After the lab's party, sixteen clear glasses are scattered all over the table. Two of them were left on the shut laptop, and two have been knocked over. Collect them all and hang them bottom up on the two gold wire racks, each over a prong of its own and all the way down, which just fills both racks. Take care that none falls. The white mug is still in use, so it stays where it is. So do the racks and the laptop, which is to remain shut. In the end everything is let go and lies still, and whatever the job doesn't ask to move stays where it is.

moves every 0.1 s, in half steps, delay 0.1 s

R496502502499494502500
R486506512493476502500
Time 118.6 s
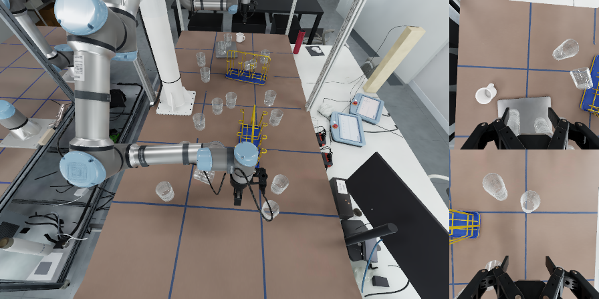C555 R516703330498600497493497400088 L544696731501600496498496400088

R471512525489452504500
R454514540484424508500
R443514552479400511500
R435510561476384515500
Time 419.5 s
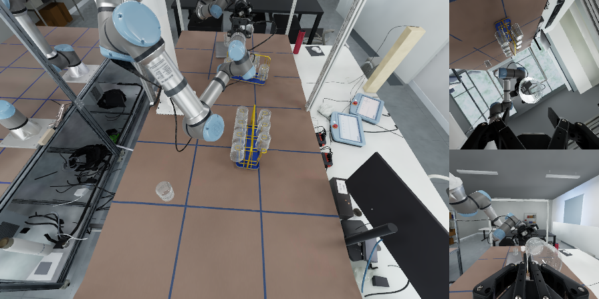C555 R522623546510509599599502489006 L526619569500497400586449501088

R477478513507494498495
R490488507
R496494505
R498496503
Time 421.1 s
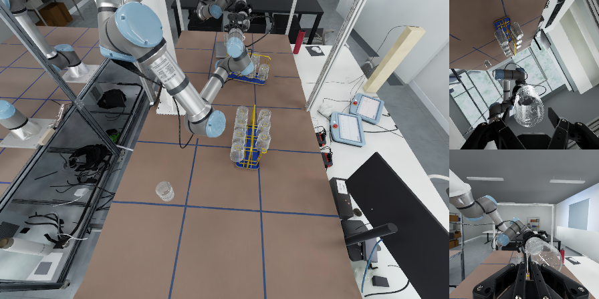C555 R517619553506503600600500494006 L526619566500497400586449501088

R498500509 L500500490500500500493
R499500504 L501500496500500500493
L500500497500500500460
L501500498500500500460
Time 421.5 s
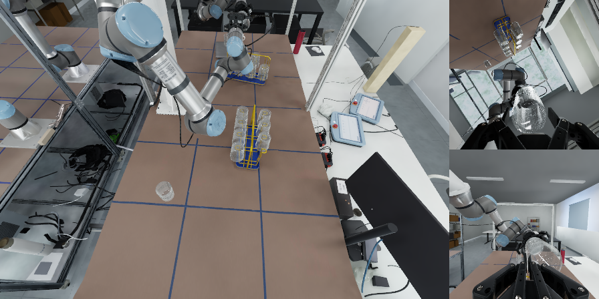C555 R517619554506503600600500494006 L526619564500497400586449501088

R500500500501500498540 L500500500500500500460
R500498500501500498540 L500500500500500500460
R500492490500500500540 L500492510500500500470
R499482482500500500540 L499484517500500500470
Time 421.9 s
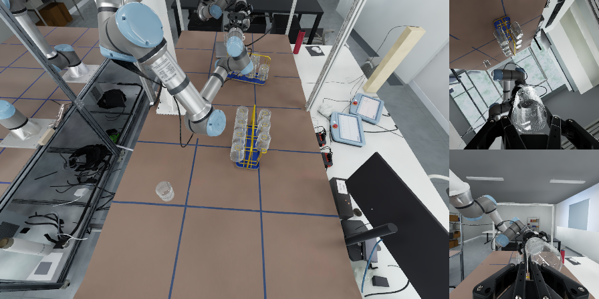C555 R517618554506503600600500494012 L526619564500497400586449501071

R501476473500500500540 L499478527500500500470
R501470466500502500540 L499472534
R502470461500502500540 L499468537
R501474466500502500540 L499472534
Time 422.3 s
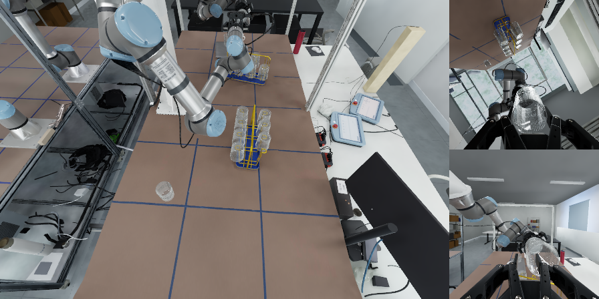C555 R516616552506502600600499494051 L526617567500497400586450501071

R502482474500500500532 L499478524
R503490482497500500519 L499486517
R503494490497500500505 L499492512
R500498493 L500494507
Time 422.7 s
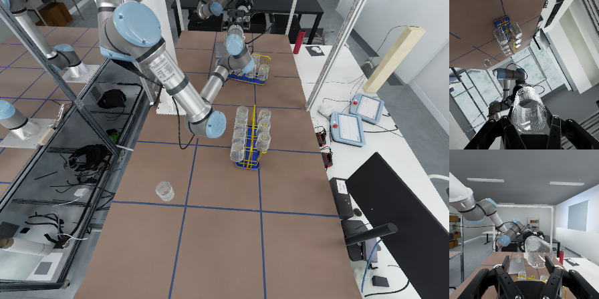C555 R516613549506502600600499494087 L526614570500497400586450501071

R502500494 L499496504
R501500496 L499498504
R502502497
hold
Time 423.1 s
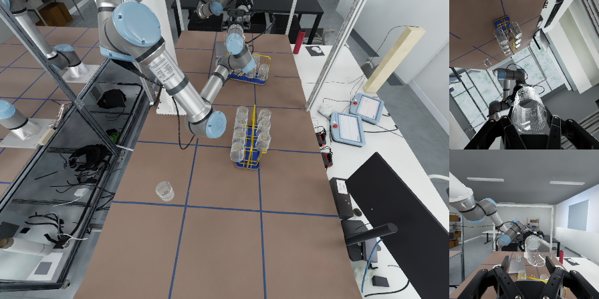C555 R516613549506503600600499494088 L526614570500497400586449501071

hold
L496502499501500498490
L488508499503504492490
L477516497508512486490
L463530499513520477490
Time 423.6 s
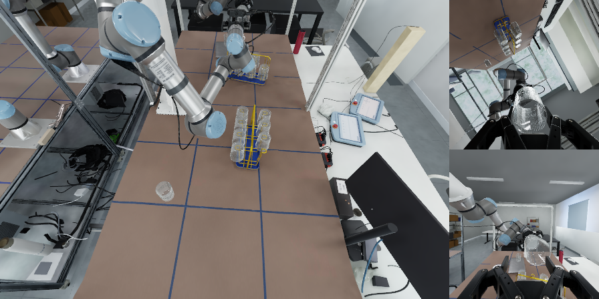C555 R517613548506504600600499494088 L525614570499498400586449500071

L447542500516528467490
L435558506520536457490
L426572514523544447490
L418588525526552437490
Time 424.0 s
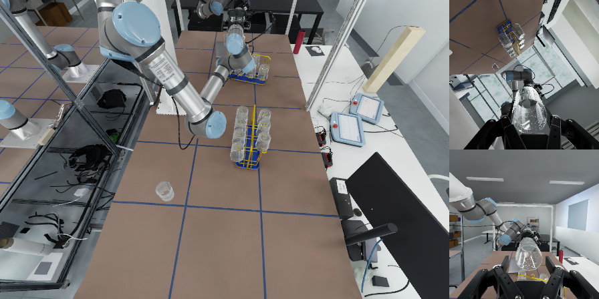C555 R517613548506504600600499494088 L519618570489504401578439488071

L417604540528560428490
L419618554531568420490
L427630572530574415490
L439640589531578408490
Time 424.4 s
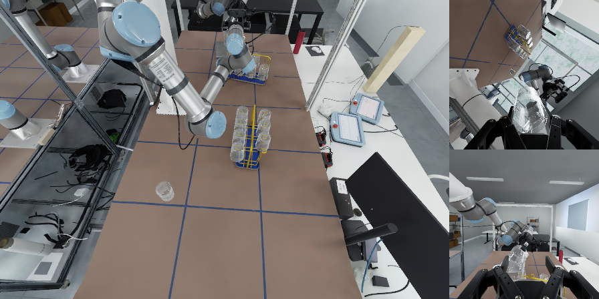C555 R517613548506504600600499494088 L509629574469522407552423464071

L457646608530584405490
L478650624530588402490
L503650638531590400490
L528648648531592400490
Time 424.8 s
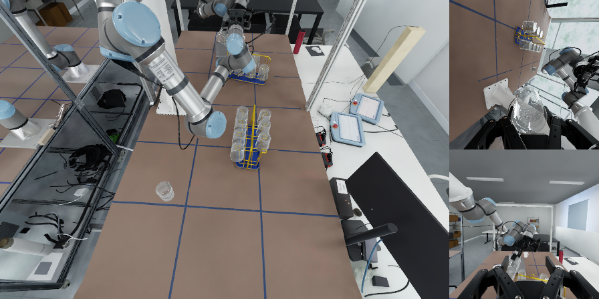C555 R517613548506504600600499494088 L502646586454548426504417444071

L555640655531594403490
L578630658532594406490
L600614659532592409490
L614596653533590414490
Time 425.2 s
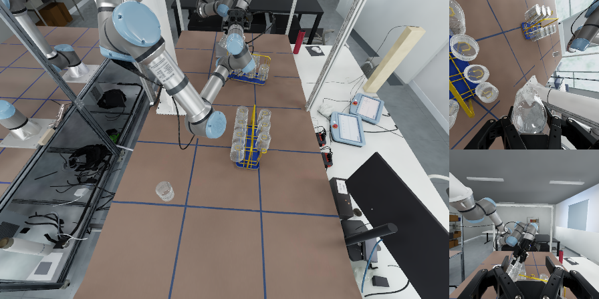C555 R517613548506503600600499494088 L507664605456576452450435443071

L628578646535586418490
L634562638534580426490
L635546626534572433490
L630530613533566440490
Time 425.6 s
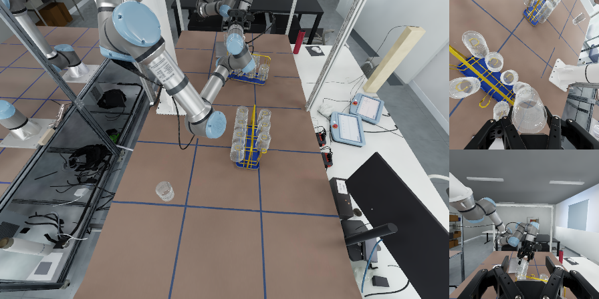C555 R517613548506503600600499494088 L521674622472593477415465461071

L620518597530556448490
L605508580527548455490
L585504563521538466490
L563500543517526475490
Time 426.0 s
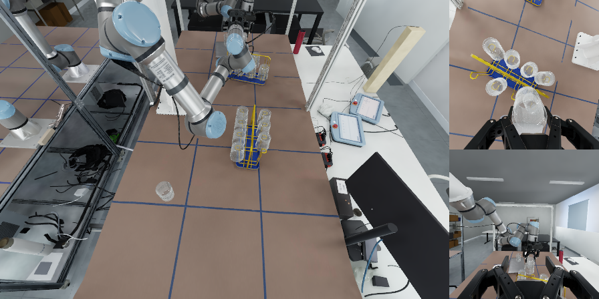C555 R517613548506504600600499494088 L535677634492599494402491482071

L541500529511516486490
L523500515506510492490
L511502509504504495490
L506502502
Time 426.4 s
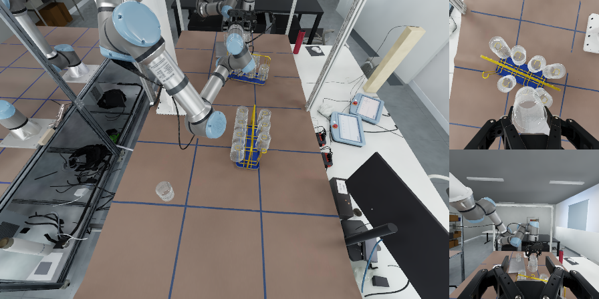C555 R517613548506504600600499494088 L541677639499600500401499490071

hold
hold
hold
hold
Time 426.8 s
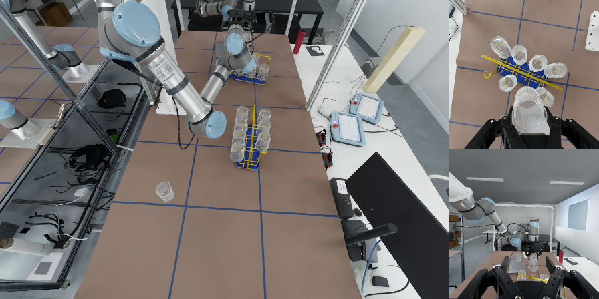C555 R517613548506504600600499494088 L542677639500600500400500490071

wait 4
L502510501
L502522501
L503534500
L503542500
L503544500
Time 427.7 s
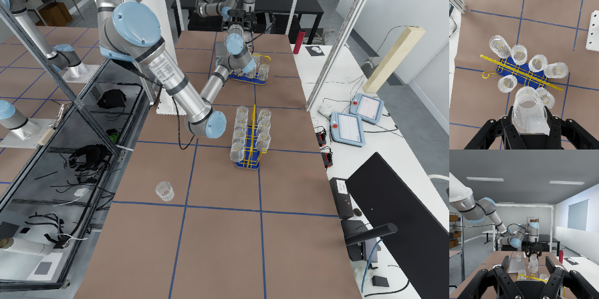C555 R517613548506503600600499494088 L542679639500600500400500490071

L503546500
L503548502
L503548502
L503550502
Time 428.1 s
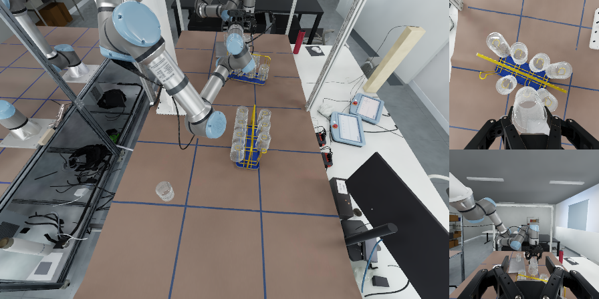C555 R517613548506503600600499494088 L542684639500600500400500490071

L503548500
L503548500
L502548501
L502548501
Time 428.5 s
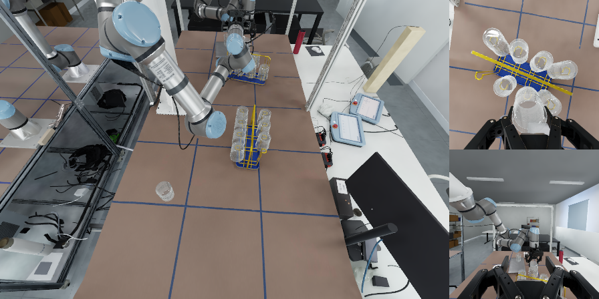C555 R517613548506503600600499494088 L543690639500600500400500490071

L502548501
L500550500
L500550500
L499550502
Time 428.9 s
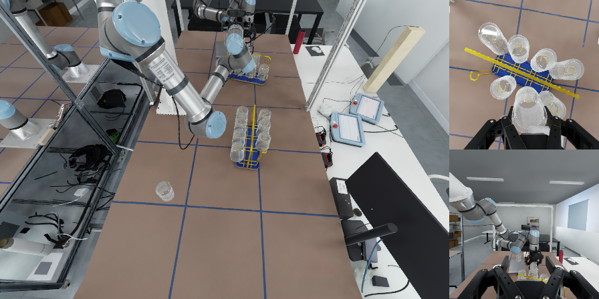C555 R517613548506503600600499494088 L543695639500600500400500490071

L499542502
L499542502
L499542502
L502544501
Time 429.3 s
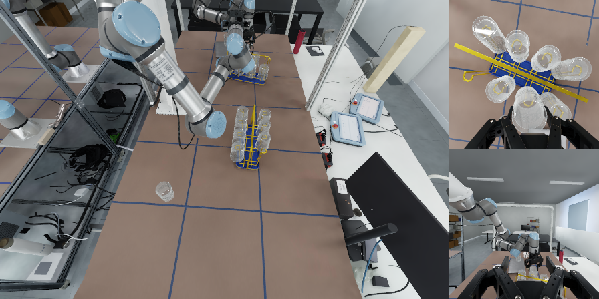C555 R517613548506503600600499494088 L543702639500600500400500490071

L502546501
L502548501
L500550500
L500550500
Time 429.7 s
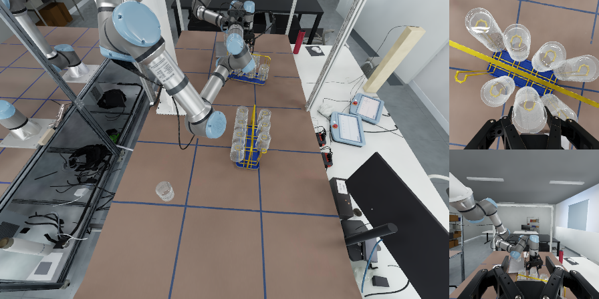C555 R517613548506503600600499494088 L543706639500600500400500490071

L499540502
L499530502
L500520503
L502514501
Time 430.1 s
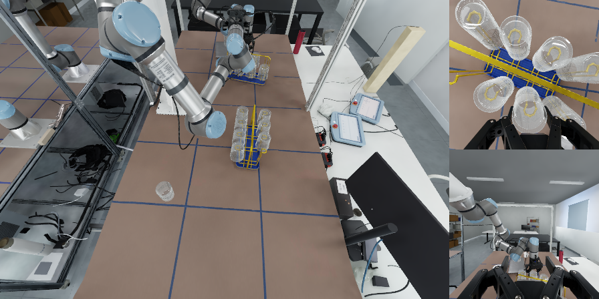C555 R517613548506503600600499494088 L543712639500600500400500490071

L502508501
L500506500500500500514
L500504500500500500509
L500490500500500500509
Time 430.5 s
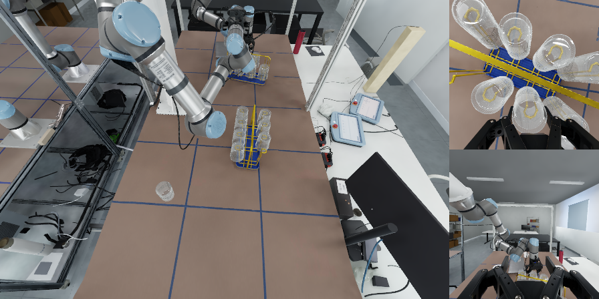C555 R517613548506503600600499494088 L543713639500600500400500490071

L500478500500500500509
L500464500500500500509
L502454501
L503450500
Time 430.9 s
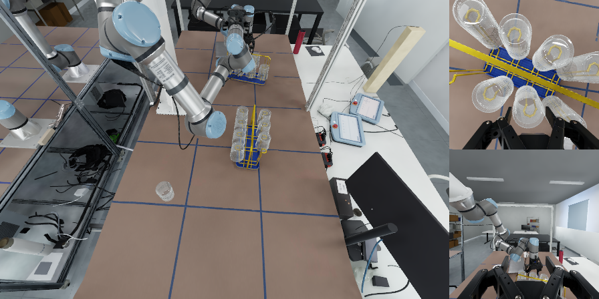C555 R517613548506503600600499494088 L542713639500600501400500490079

L503448500
L501446498
L501446498
L501458498
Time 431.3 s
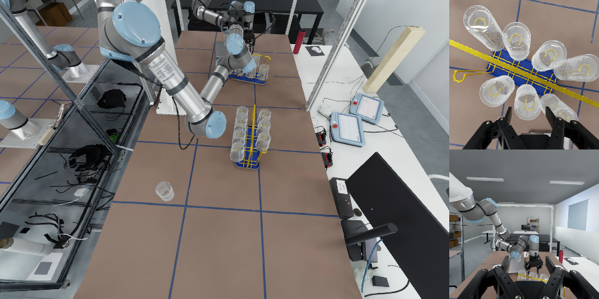C555 R517613548506503600600499494088 L542707639500600501400500490079

L501470498
L501480498
L501488498
L501492498
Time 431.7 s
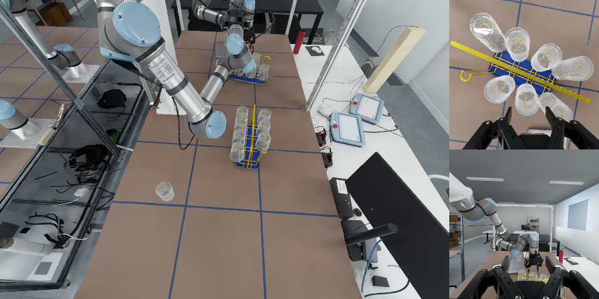C555 R517613548506503600600499494088 L542702639500600501400500490079

hold
hold
hold
hold
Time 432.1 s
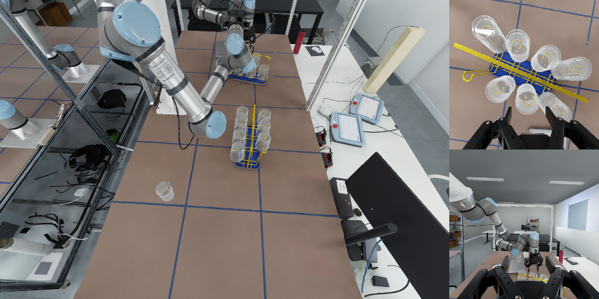C555 R517613548506503600600499494088 L543701639500600500400500490079

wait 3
L499504502
hold
L500506510500496500500
L502510537502486501500
L503520578503470500500
L501530627503452500500
L496540679504432498500
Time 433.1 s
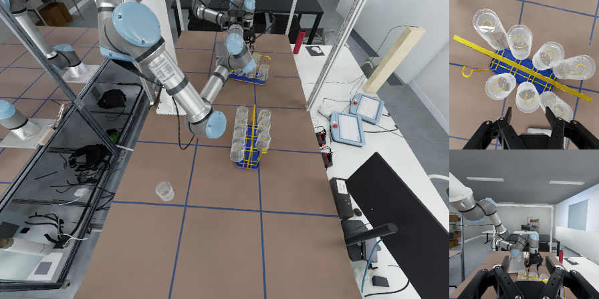C555 R517613548506503600600499494088 L543703642500600501401500485079

L484548725504416498500
L468554762505400496500
L468542712504420498500
L450542729505412496500
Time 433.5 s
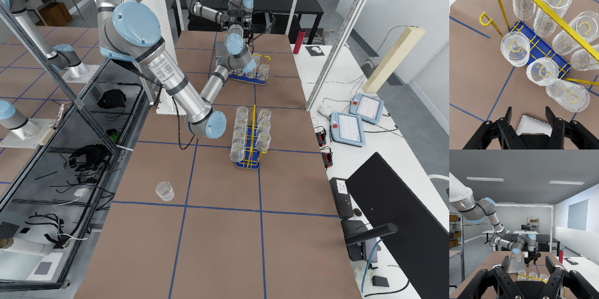C555 R517613548506503600600499494088 L542709667500600503411501455079

L431542742504406495500
L440532693502424497500
L418532712502414497500
L398532719501410496500
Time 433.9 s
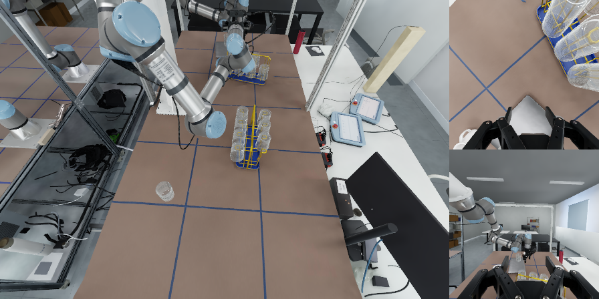C555 R517613548506503600600499494088 L535714693500600505433504426079

L378532729501404496500
L397526681501424496500
L390524670501426496500
L393520650501432496500
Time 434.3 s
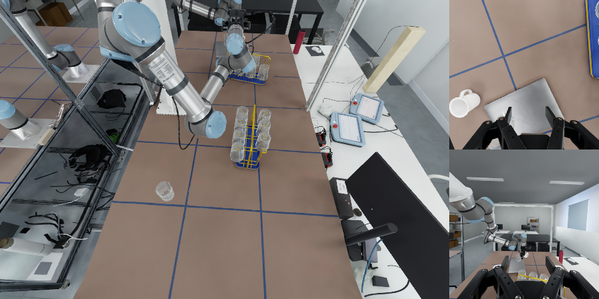C555 R517613548506503600600499494088 L523717719500600505463505407079

L398518633501438496500
L415514604500450497500
L441508571501466498500
L464504540500480500500
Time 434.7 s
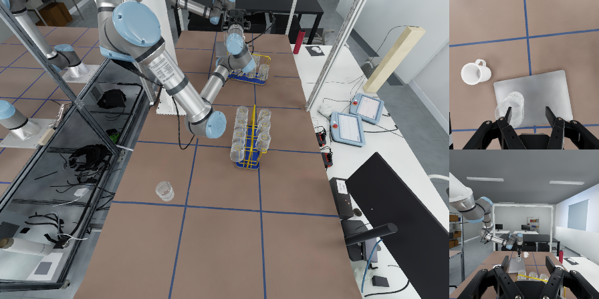C555 R517613548506503600600499494088 L511720735500600506488506401079

L481502521500488500500
L490500510
L495498504
hold
